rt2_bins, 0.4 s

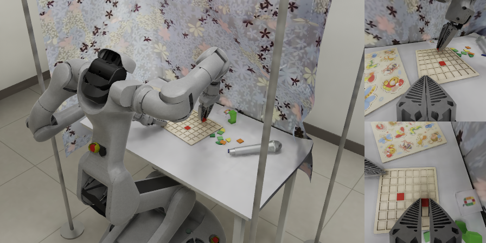R 590 63 39, 6 25 -97, 98 -18 1, 22. L 451 194 19, 75 -25 -61, -32 -95 0, 0. Camera -855 -990 1234, 64 52 -56, 63 -77 0

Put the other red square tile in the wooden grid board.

0 130 138 124 126 131 133 214 128 128 128 128 128 128 255
